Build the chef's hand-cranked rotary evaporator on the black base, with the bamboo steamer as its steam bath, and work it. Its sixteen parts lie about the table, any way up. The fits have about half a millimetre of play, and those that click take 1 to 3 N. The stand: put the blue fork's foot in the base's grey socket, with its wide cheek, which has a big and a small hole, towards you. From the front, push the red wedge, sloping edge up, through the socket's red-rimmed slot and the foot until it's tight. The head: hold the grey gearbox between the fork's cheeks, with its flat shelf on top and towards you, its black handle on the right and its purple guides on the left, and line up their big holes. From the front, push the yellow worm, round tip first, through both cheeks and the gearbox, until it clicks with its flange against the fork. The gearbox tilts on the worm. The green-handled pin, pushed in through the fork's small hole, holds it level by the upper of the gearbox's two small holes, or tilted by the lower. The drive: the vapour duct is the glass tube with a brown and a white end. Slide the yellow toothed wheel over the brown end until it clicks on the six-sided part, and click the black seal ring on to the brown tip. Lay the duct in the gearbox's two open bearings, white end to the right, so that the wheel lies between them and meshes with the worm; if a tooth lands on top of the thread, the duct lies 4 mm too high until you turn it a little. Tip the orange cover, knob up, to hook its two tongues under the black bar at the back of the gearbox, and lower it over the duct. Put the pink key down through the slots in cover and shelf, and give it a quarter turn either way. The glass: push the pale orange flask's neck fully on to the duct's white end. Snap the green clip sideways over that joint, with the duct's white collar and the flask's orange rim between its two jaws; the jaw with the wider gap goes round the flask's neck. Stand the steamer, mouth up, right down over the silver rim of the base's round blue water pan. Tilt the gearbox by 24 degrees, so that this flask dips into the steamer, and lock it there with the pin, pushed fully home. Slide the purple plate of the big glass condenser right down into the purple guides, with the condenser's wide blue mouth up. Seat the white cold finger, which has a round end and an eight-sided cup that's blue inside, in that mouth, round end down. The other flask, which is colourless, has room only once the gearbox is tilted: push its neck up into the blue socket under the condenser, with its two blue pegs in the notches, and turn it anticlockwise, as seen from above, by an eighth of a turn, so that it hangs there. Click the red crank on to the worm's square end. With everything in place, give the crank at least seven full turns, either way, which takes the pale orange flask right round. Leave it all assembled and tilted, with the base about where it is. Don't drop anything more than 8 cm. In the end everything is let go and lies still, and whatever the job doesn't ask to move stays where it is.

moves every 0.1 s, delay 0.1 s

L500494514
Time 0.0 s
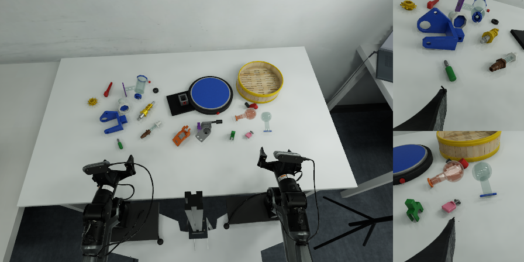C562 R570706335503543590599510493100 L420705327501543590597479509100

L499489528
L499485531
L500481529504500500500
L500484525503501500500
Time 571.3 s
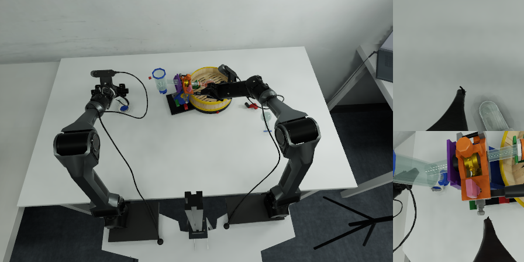C562 R503692394424557531564573523034 L401704409481570569598510517067

R504498517520487496500 L505520482484486491500
R504498516520488496500 L508519481484487491500
R504498515519488496500 L511518481484488491500
R504498515519488496500 L513517480484489491500
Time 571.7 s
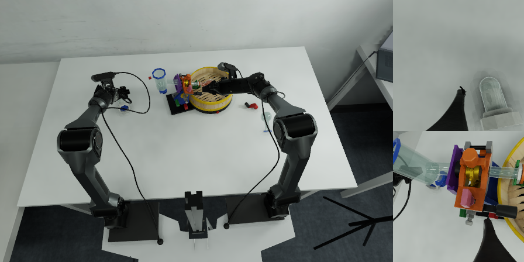C562 R505692400422554532562563547034 L403710404479582553595504531067

R504498515519489496500 L514514480485490492500
R505498514518489496500 L514513480486491492500
R505498513518490497500 L515510482487493493500
R505497513517490497500 L515509483488494493500
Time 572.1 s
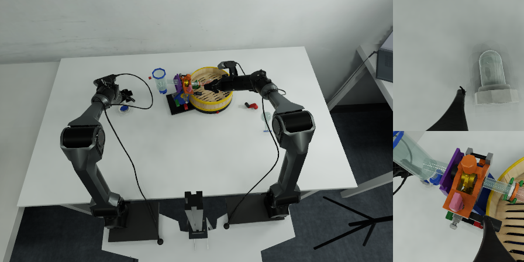C562 R507693405421551533558549565034 L406714398482591538591501541067

R504497512517491497500 L515507484489495494500
R504497511515492498500 L513505486491496495500
R502497507511494499500 L510504489493498497500
R502497506510495499500 L507502493496499498500
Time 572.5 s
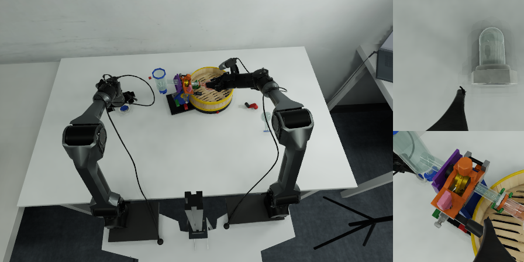C562 R509693408419549533553536577034 L409716395485595529589500546067

R502497506510495499500 L506501496
R502497506509495499500 L505500497
R502497507509495499500 L504500497
R502497507510495499500 L504500497
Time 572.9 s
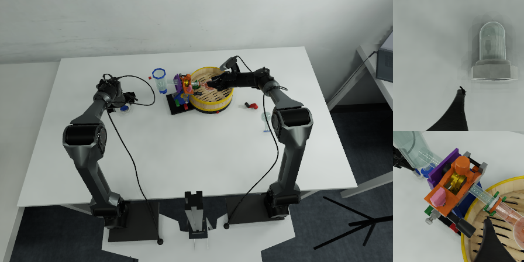C562 R509694410419548534550528582034 L410716394486595528588500547067

R501497505508496500500 L504500497
R500497503505498500500 L504500498
R499497501503499501500 L502499499
R499496501
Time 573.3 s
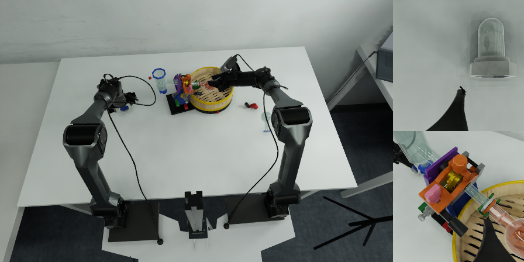C562 R510694412418547534548521585034 L411717394486595527589500546067

R499496501
R499497500
R499497500
hold
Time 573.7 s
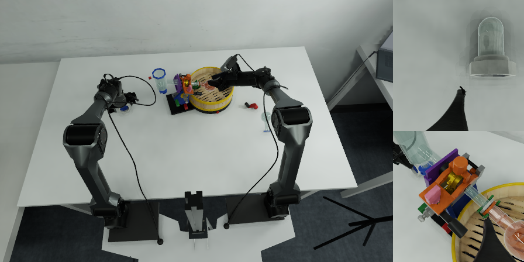C562 R510693412418545534547521586034 L411717394486595527589500547067

hold
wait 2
L498509503
L496516506
L495521508
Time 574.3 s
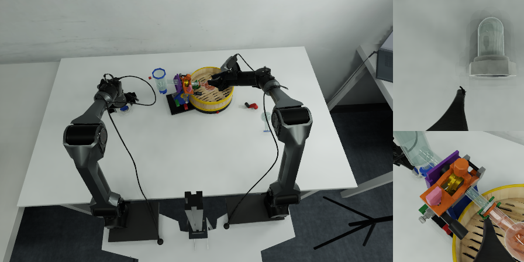C562 R510693412418545534547521586034 L411718394486596526589500546067

L495521508
L496517507
L495514506
L495513505
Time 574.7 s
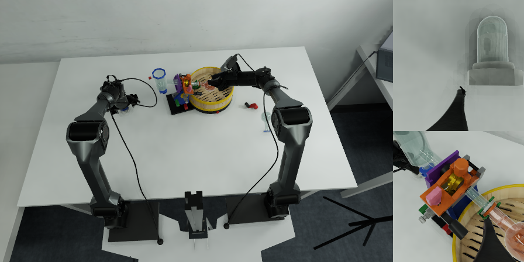C562 R510693412418545534547521586034 L411723396487596526589500546067

L495512504
L495509503
L495509503
L495509503
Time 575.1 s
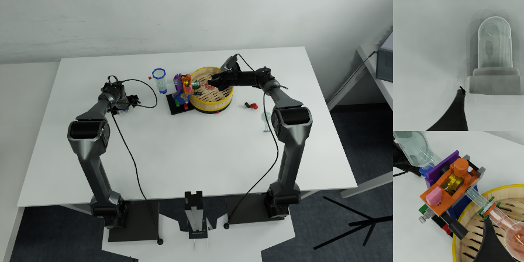C562 R510693412418545534547521586034 L410726397487596526589499546067

L495509503
L495507502
L495504501
L496503501
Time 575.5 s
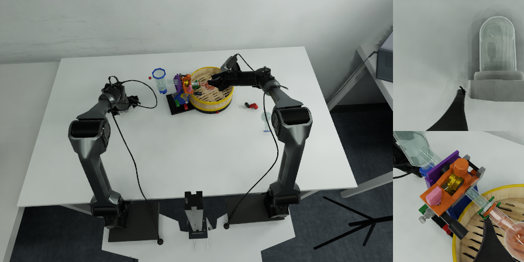C562 R510693412418545534547521586034 L410727397487596526589499546067

L496503501
L496503501
L496503500
L497502499
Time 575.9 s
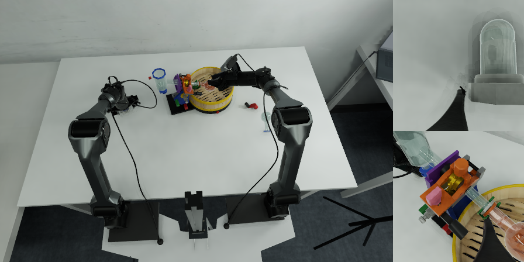C562 R510693412418545534547521586034 L410728398487595527589499546067

L498502499
hold
hold
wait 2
L500500500500500501471
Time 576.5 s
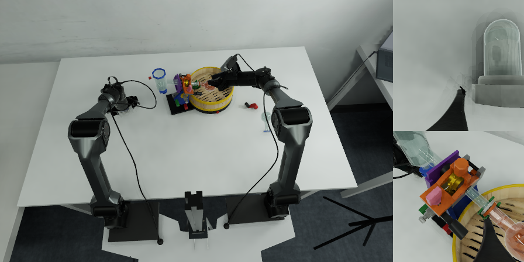C562 R510693412418545534547521586034 L409728397487595527589499546067

L500500500500500501471
L501500500500500500483
L501500500500499500487
L501500500500499500487
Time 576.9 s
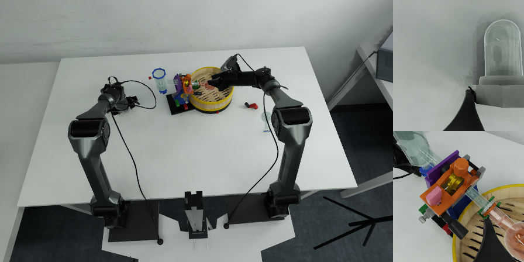C562 R510693412418545534547521586034 L409728397486595527589500546052

L501500500500499500487
L500496500
L500491499
L500482499
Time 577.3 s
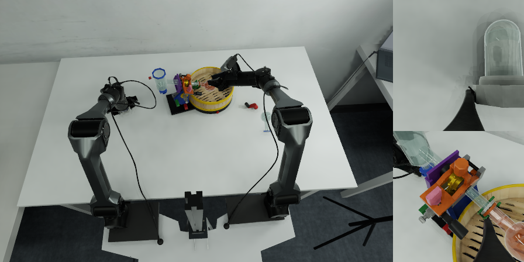C562 R510693412418545534547521586034 L409728397486595527588500547052

L500473499
L501474501
L501479503
L502487503
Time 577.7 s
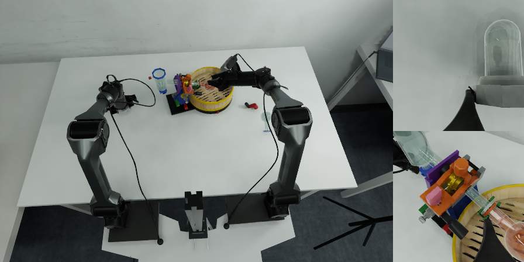C562 R510693412418545534547521586034 L408724396485596525588501548052

L502490503
L502490503
L502490503
L502492502
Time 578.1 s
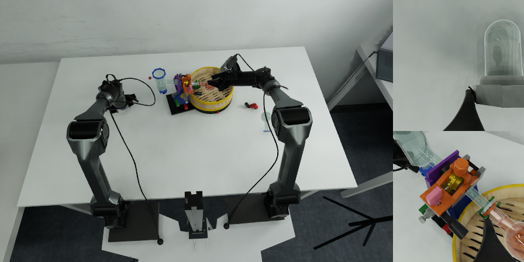C562 R510693412418545534547521586034 L408723397485596525588501547052

L501495502
L501497501
hold
hold
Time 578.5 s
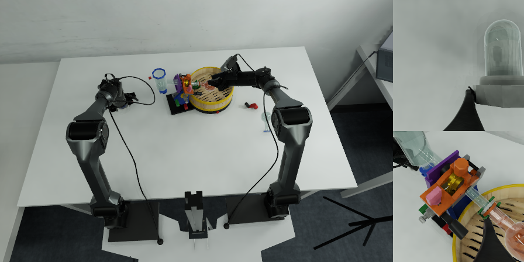C562 R510693412418545534547521586034 L408721397485595526588501547052

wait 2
R492492500500500503500 L504495499501497497490
R485483500501500505500 L507491499502493496490
R476470499502500509500 L512483498504487492490
R470459499502500511500 L516477497504482489490
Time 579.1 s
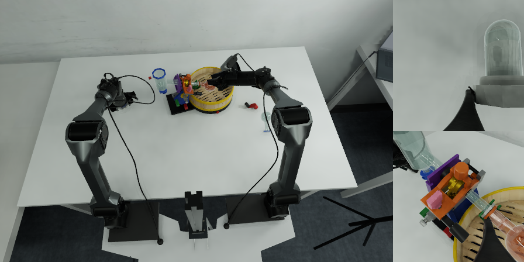C562 R508691412416542535547523585034 L410719397487595528585497552052

R469455498503500512500 L519474496505480486490
R472457498503500511500 L520473495504479485490
R477464498502500509500 L520473494504479485490
R481469498502500508500 L521474494503480485490
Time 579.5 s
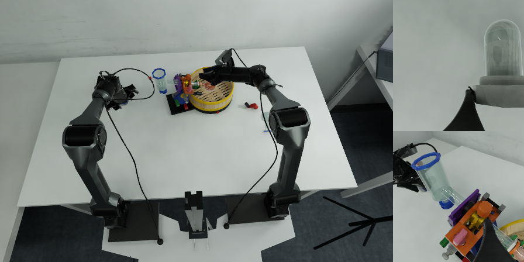C562 R499679411412531535543526586034 L415709396494595531570481569052

R485474498501500507500 L521473493503480484490
R488477498501500506500 L522473492502480484490
R492483499501500504500 L522472491502480483490
R494488500 L522472491501481483490
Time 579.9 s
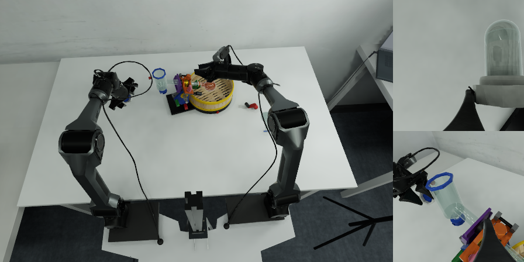C562 R495674410410526535542530586034 L422700394503594535549468581052

R496491500 L522471490501481483490
R496492500 L523471489500481482490
R497493500 L523470488500482482490
R497493500 L524470488499482482490
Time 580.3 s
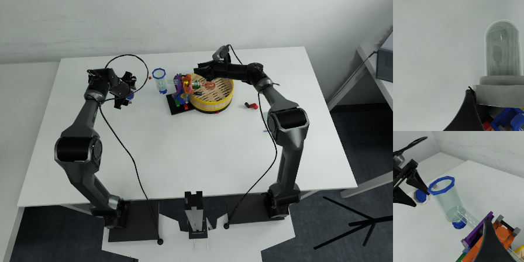C562 R495673410410525535542530586034 L429690391512591539524459588052

R497495499 L524470486499483481490
R498496500 L524470485498483481490
R499498500 L524469484497484480490
L524469482496484480490
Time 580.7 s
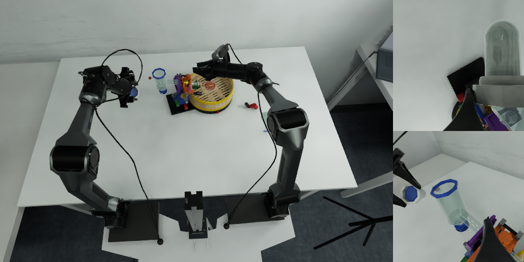C562 R494672410409524535541529586034 L436679387523588542498457590052

L525468481496484480490
L525468480495485479490
L525468479494486479490
L524468478494487479490
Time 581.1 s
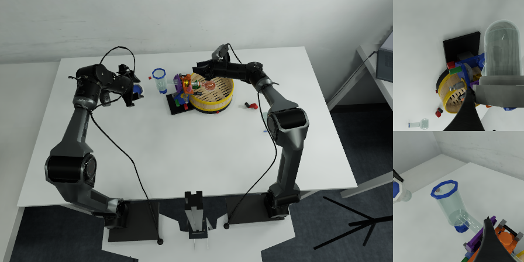C562 R494671410409524535541529586034 L444668381534583545473463589052

L518478484495491485490
L518479494495492484490
L519477503495492482490
L521478518495493480490
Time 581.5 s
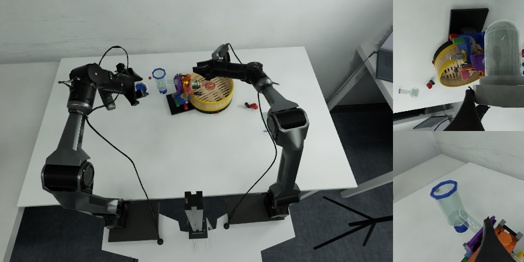C562 R494671410410524535541529586034 L450659378544577547459471586052

L520484531495494480490
L517491536495496482490
L514494540496496483490
L513493541496496482490
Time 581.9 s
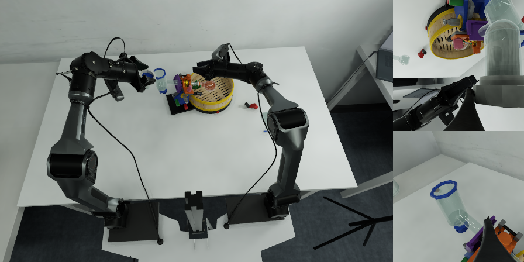C562 R494671410410524535541529586034 L456653388557567547450482585052

L511493539497497483490
L509497541497497482490
L508501543497497480490
L505503536497497484490
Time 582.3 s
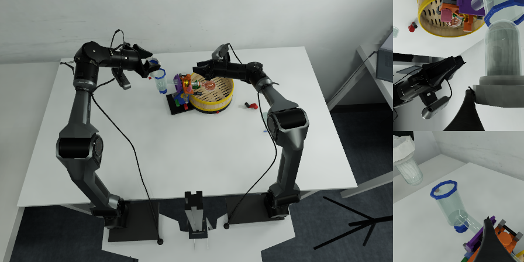C562 R494671410410524535541529586034 L459650399566558548446492584052

L502516524498497489490
L500525514499498494490
L498529509499498497490
L497521507
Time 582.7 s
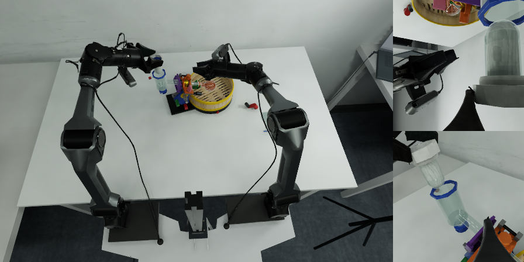C562 R494672410410524535541529586034 L460657406572551547445500583052

L497517506
L497516505
L498516504
L498514503
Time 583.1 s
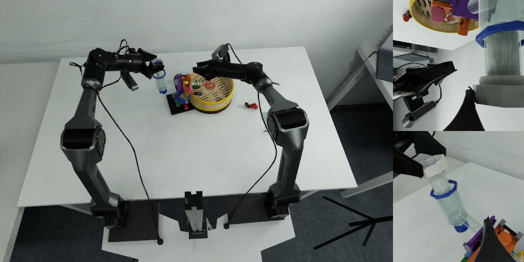C562 R494672410410524535541529586034 L460662406571552547445500583052

L497509503
L498508503
L498508503
L498510503
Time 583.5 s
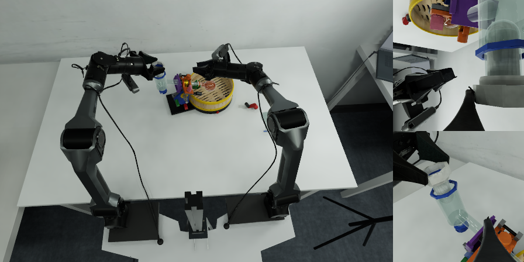C562 R494672410410524535541529586034 L460665406571551548445500583052

L498511502
L498508502
L498505502
L498502503
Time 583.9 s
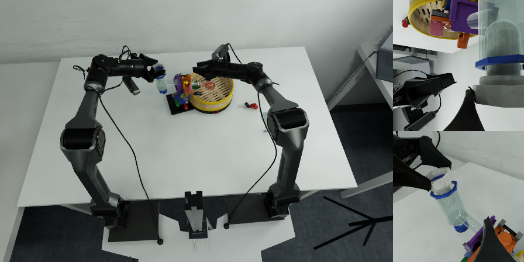C562 R494672410410524535541529586034 L460667406571551548445500583052

L498502502
L498502502
L498501501
hold
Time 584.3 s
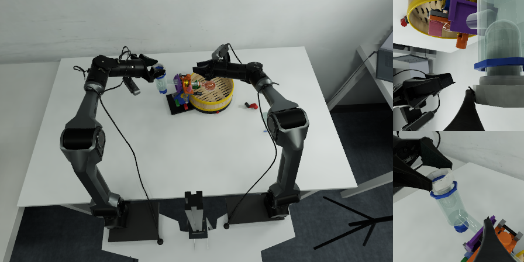C562 R494672410410524535541529586034 L460668407571551548444500583052

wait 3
L499503500
L499505501
L499506501
L500507501
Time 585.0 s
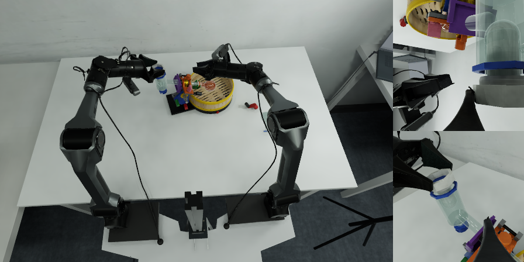C562 R494672410410524535541529586034 L459668407571551549443501582052

L500508500
L500509500
L500507500
L500505500
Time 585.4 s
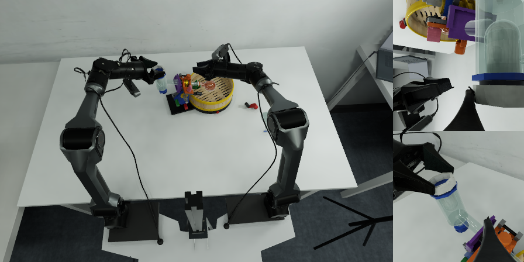C562 R494672410410524535541529586034 L459670407571551549443501582052

L500503500
L500502500
L500502500
L500501500
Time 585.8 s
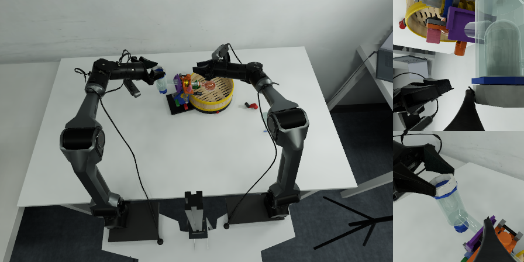C562 R494672410410524535541529586034 L459671407571550549443501582052

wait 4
L501501500500500500514
L501501500500500500513
L500501500500500500510
hold
